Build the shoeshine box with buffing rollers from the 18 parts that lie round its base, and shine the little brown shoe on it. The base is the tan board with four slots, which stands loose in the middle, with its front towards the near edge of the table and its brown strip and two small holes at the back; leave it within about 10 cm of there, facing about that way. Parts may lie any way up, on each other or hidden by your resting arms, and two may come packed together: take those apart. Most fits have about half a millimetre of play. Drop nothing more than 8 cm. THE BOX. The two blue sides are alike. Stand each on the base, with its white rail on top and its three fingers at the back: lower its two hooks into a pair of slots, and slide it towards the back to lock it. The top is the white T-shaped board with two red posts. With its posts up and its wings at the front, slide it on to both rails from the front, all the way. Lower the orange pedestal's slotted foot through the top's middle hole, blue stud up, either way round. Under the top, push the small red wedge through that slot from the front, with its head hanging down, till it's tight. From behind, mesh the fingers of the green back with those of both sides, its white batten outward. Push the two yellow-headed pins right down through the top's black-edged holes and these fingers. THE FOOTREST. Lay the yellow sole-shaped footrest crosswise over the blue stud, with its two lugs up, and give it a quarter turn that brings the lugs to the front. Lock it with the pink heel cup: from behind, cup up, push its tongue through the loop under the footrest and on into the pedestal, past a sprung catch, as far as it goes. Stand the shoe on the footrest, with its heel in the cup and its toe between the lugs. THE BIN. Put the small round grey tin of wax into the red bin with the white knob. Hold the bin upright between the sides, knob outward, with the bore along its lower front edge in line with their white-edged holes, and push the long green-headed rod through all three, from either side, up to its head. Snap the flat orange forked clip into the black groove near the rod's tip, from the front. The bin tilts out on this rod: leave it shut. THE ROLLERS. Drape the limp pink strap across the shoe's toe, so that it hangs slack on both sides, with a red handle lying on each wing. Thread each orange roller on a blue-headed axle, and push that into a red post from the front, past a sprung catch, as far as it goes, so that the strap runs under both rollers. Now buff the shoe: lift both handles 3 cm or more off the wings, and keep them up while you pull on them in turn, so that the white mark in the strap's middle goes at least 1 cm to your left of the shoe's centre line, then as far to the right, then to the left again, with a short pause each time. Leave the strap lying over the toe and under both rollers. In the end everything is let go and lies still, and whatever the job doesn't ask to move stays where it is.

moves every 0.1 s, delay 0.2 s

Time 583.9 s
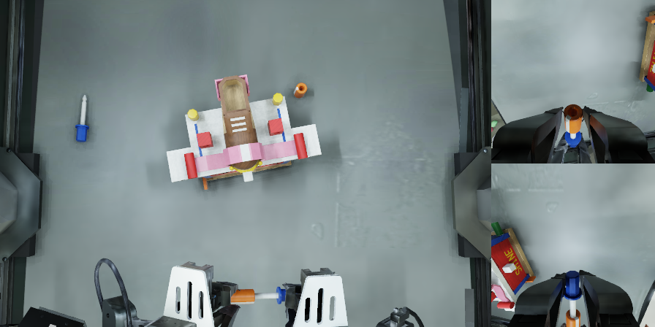C586 R517647209484597520507481598013 L496639212537592513499514401019

L507502500
L508502501
L508503500
L507502500
L508502500
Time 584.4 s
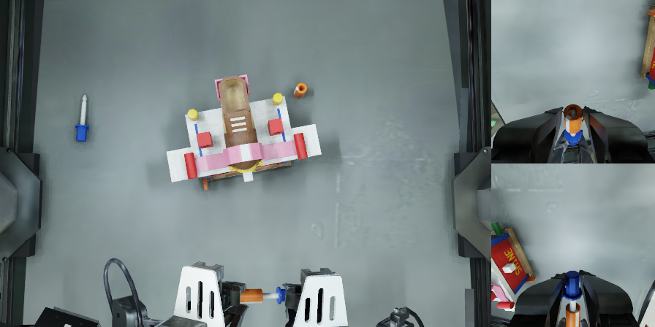C586 R517647209484597520507481598013 L499640212537592513499514401019

L510502501
L508502501
L508502501499500499490
L509502500
L508502501
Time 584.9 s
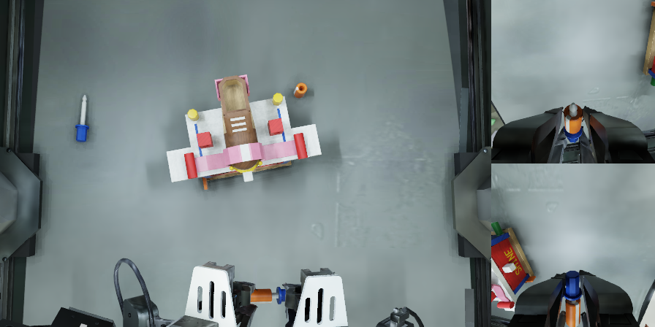C586 R517647209484597520507481598013 L502640212537592513498514401019

L505502500
L502501500
hold
hold
hold
